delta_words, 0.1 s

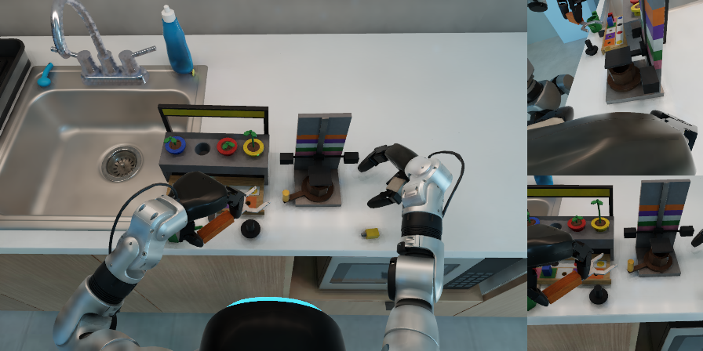R 190 671 381, -86 49 -13, 0 26 96, 93, tips -44 26 119, -49 131 116, -61 44 48. L -93 627 267, 29 89 -34, 78 -1 63, 67, tips 43 46 124, 46 122 118, 60 45 47. Camera 722, -2 86 51, 100 2 0

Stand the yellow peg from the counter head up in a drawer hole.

R right 5 near 2 tipleft 1 open 3t500501500i500500500 L right 38 down 9 near 7 cw 8 close 12t500501500i500500500
